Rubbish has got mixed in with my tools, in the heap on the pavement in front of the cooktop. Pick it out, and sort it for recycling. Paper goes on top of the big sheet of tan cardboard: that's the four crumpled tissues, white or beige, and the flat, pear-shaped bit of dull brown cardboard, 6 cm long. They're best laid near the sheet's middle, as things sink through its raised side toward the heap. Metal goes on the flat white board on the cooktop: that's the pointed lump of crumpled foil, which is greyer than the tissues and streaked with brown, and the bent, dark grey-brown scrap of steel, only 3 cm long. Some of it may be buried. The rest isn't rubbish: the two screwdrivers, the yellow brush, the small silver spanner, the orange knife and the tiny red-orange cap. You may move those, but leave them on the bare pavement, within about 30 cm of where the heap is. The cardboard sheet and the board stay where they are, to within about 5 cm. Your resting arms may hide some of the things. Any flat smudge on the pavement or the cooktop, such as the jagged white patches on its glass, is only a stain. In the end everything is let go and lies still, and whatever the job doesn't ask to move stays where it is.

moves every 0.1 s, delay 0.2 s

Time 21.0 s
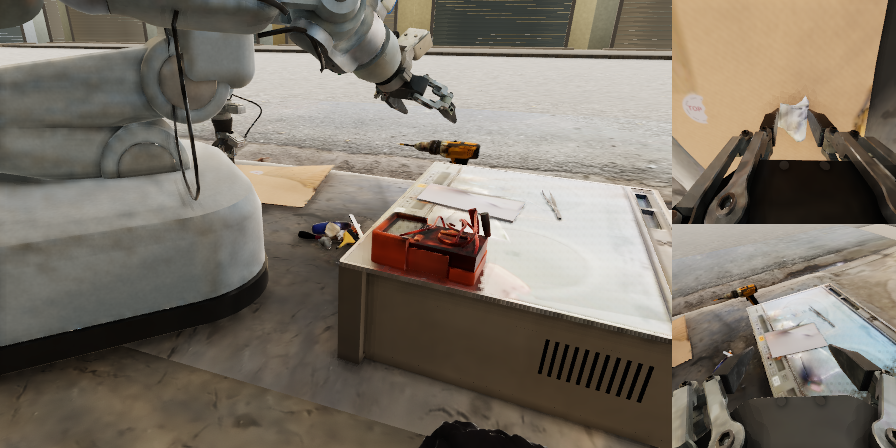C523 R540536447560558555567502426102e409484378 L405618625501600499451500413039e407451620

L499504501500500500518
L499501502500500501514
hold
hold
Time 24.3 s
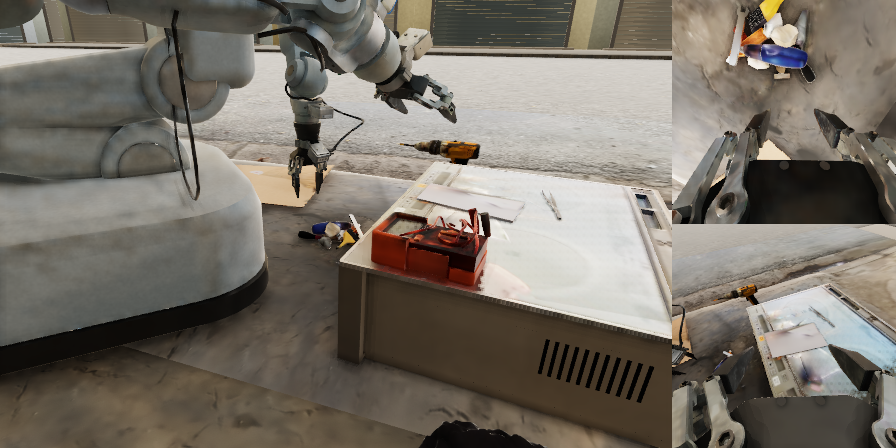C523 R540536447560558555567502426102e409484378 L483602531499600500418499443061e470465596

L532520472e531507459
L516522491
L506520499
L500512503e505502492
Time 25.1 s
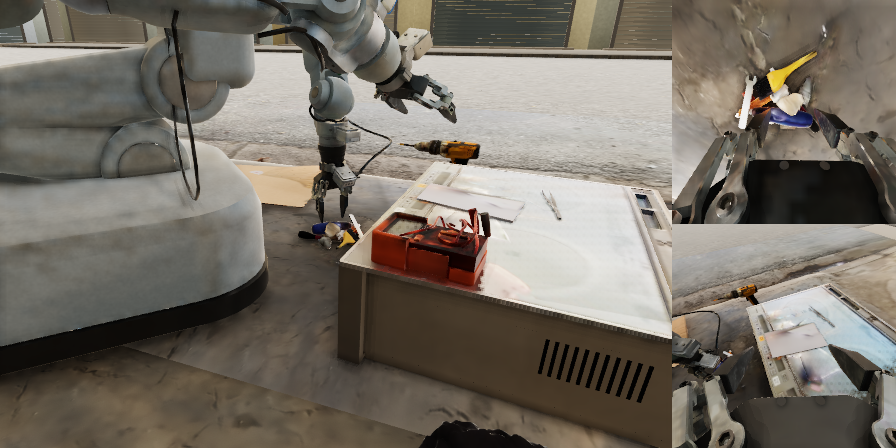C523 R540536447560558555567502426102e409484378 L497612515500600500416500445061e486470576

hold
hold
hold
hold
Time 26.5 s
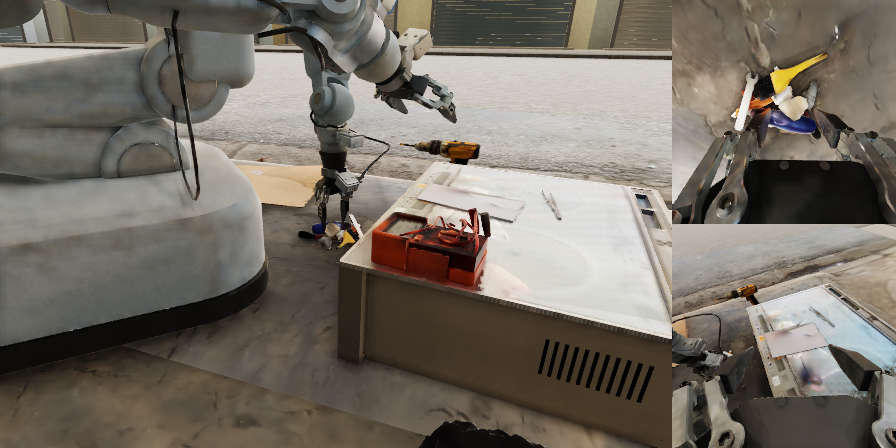C523 R540536447560558555567502426102e409484378 L498616515501600500421500438061e486471574

L500508499
L500507499
L499507500
L499507499
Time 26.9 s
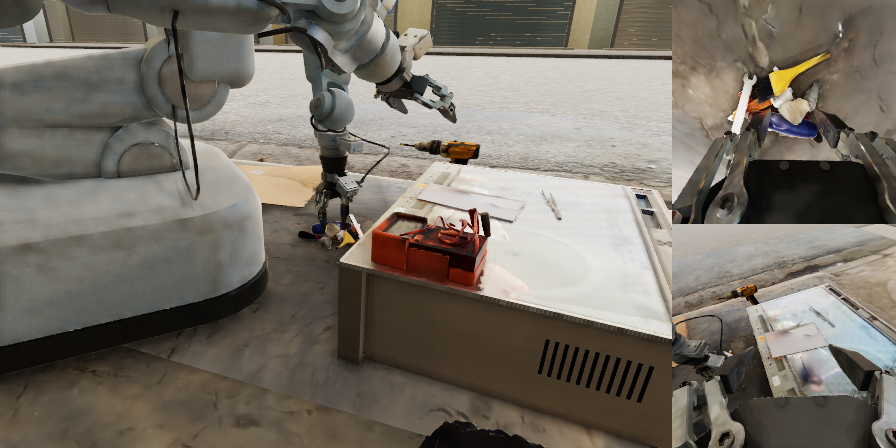C523 R540536447560558555567502426102e409484378 L498618515501600500421500438061e486473573

L499507499
L500505499
L500504499
L499502499
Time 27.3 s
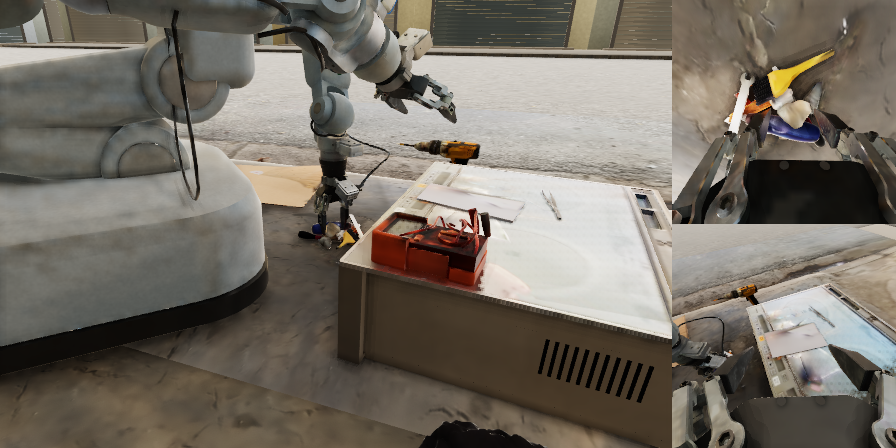C523 R540536447560558555567502426102e409484378 L498621515501600500421500438061e486475572

L499501498
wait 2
L499500499500501501494
L499500499500501500494
L500500501501500500488
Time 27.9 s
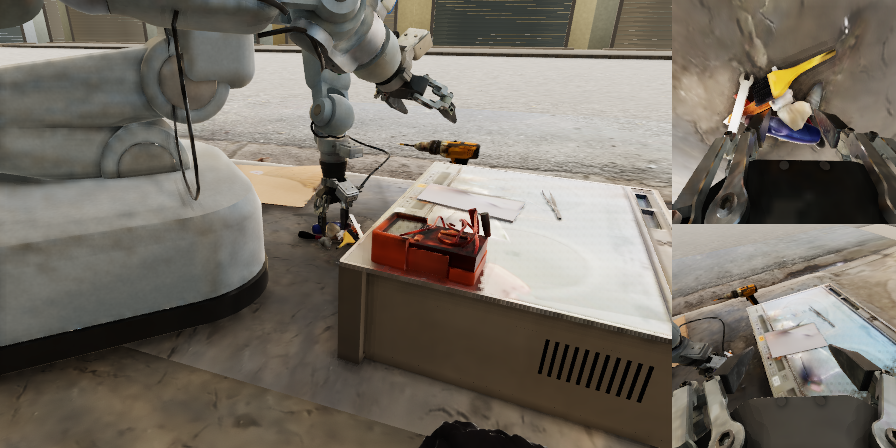C523 R540536447560558555567502426102e409484378 L497621515500600499421500438060e486475572

L500500500500500500488
L499500500500500501488
L500500500500500500488
L501500500500500500488
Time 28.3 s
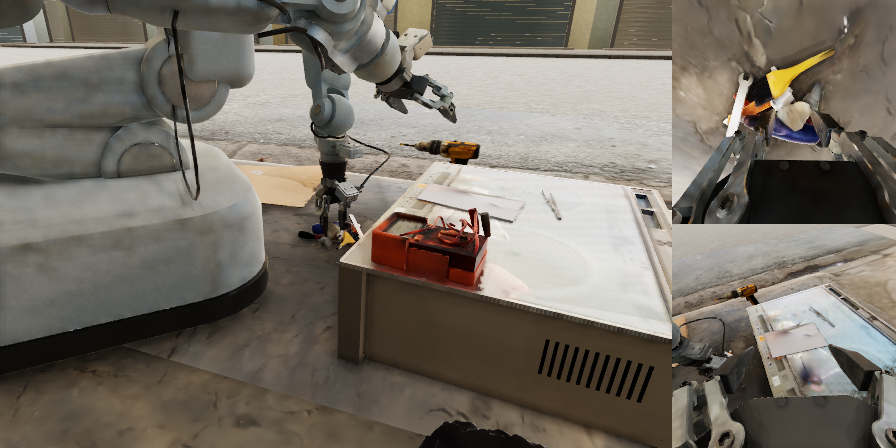C523 R540536447560558555567502426102e409484378 L497621515500600500421500439047e486475571

L500500500500500500490
L500500500500500500493
L500500500500500500495
L500500500500500500495
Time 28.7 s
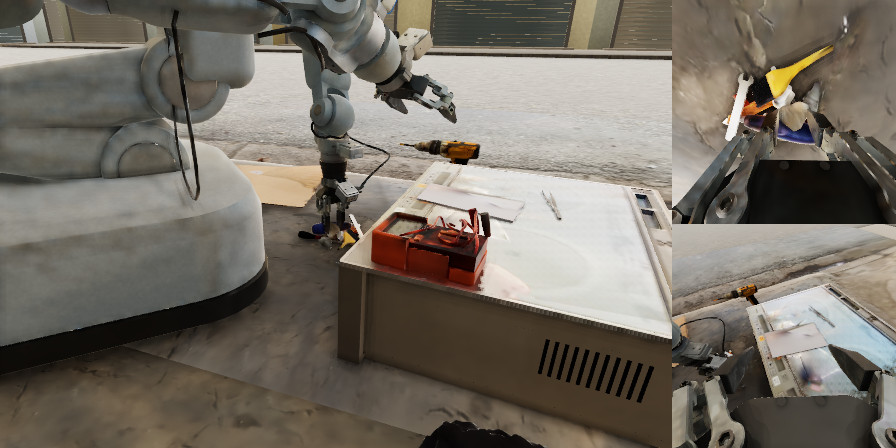C523 R540536447560558555567502426102e409484378 L497621515500600500421500439037e486475571

L500500500500500500495
L500495500500500500504
L500489500
L500479500
L501471500
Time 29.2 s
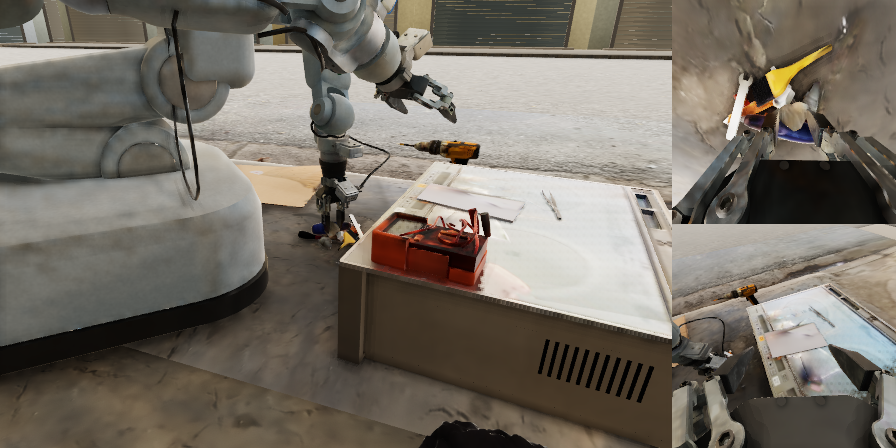C523 R540536447560558555567502426102e409484378 L497620515500600500421500439036e486474572

L501464499
L501460499
L501468498
L501477498
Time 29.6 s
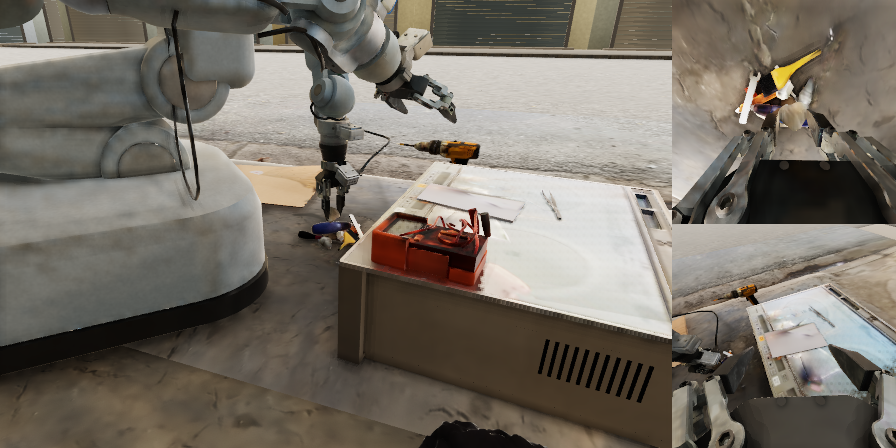C523 R540536447560558555567502426102e409484378 L497609515500600500421500439036e487467575

L499489499e504487498
L500496500e504491497
hold
hold
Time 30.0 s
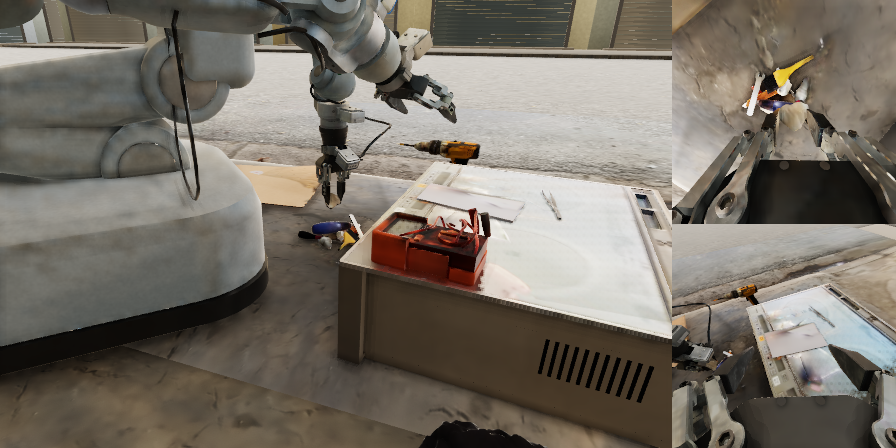C523 R540536447560558555567502426102e409484378 L498601515500600500421500439036e487460577

hold
hold
L494499508
L489500515500498500500
L478500532500496500500
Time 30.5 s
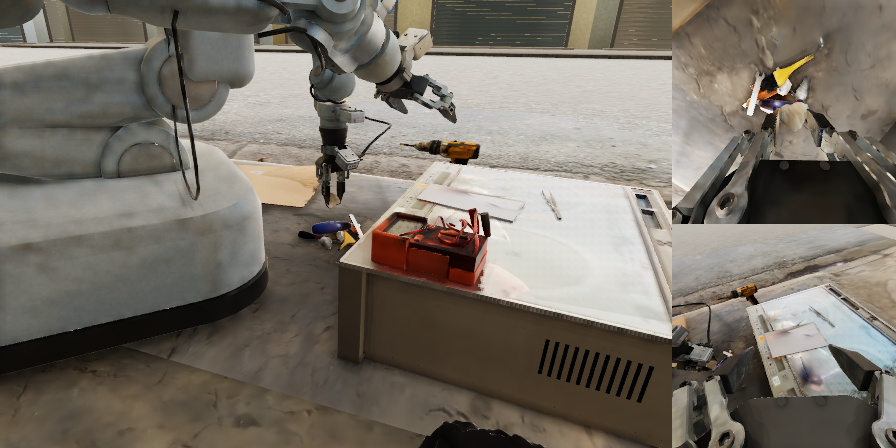C523 R540536447560558555567502426102e409484378 L497601515500600500421500439036e487459578

L470500542500495500500
L461500553501493501500e475484533
L458500554500492501500e472482532
L457500558501491500500
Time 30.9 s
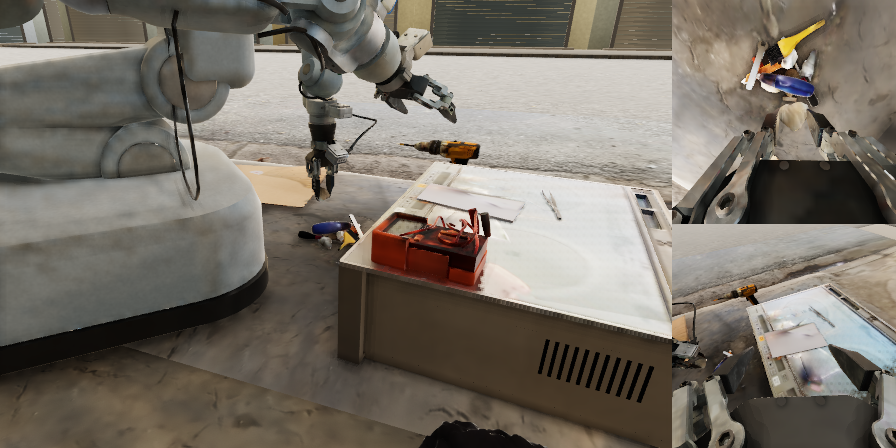C523 R540536447560558555567502426102e409484378 L489601529501600499425500434036e480456588

L457500558501490501500
L457499556500490501500
L458499557500489500500
L457500557501488501500
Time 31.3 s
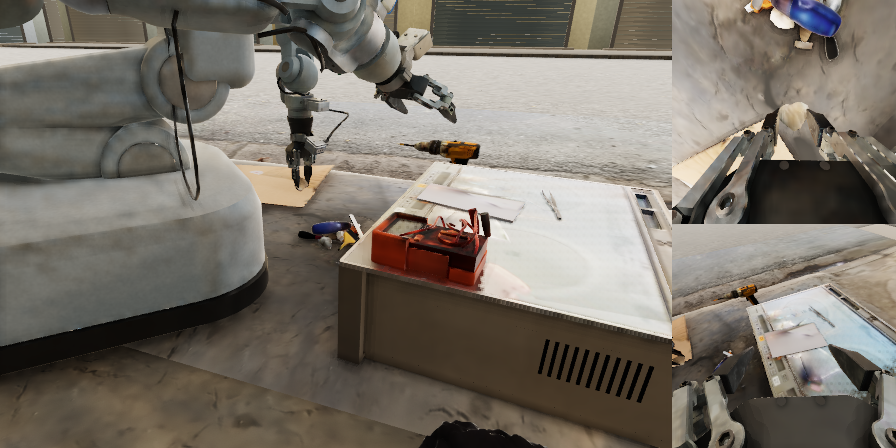C523 R540536447560558555567502426102e409484378 L474601552500600499434500425036e467450602

L457500557501488501500
L460500557500488500500e440487523
L459500559501487500500e436488520
L460500560501487500500
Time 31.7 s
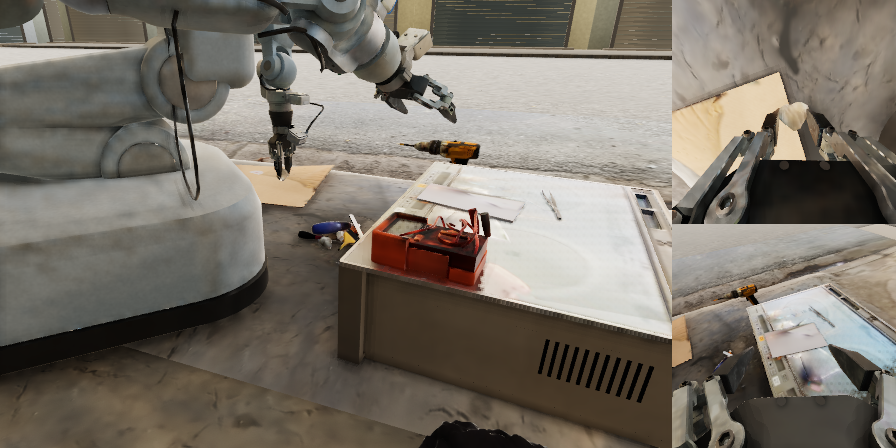C523 R540536447560558555567502426102e409484378 L458601574500600499447499415036e448444613

L461500559501488500500
L460500562501488500500
L459500561501488501500e444494502
L459501563502489501500e443498500
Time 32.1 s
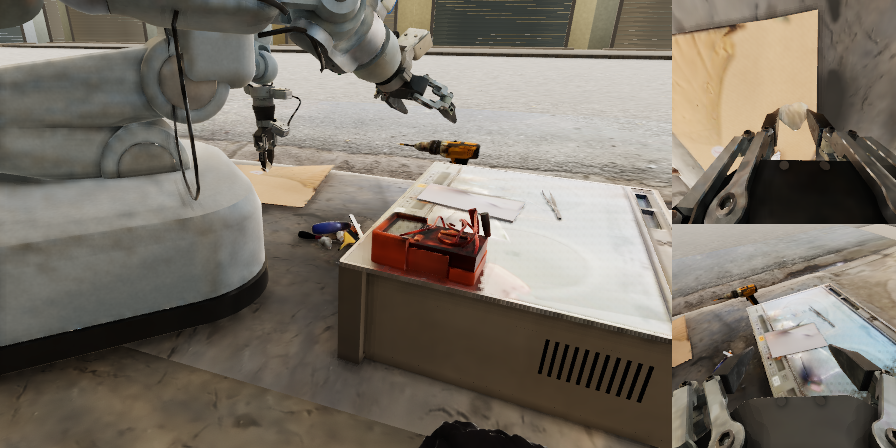C523 R540536447560558555567502426102e409484378 L443601597500600498462499407036e426439619

L461501562502490500500
L462505562502491500500
L460510562502492500500e470512497
L461521557502494500500e486524499
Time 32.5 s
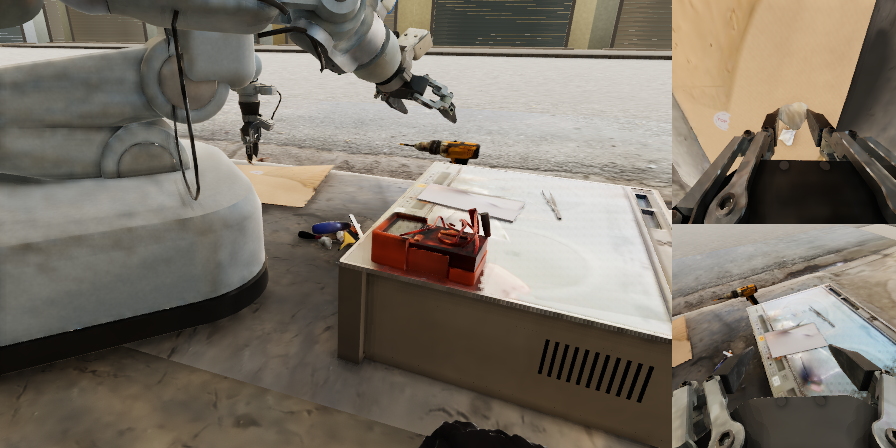C523 R540536447560558555567502426102e409484378 L429602620500600498476498403036e408439620

L465530552501495500500
L477535536
L484537524
L491529508
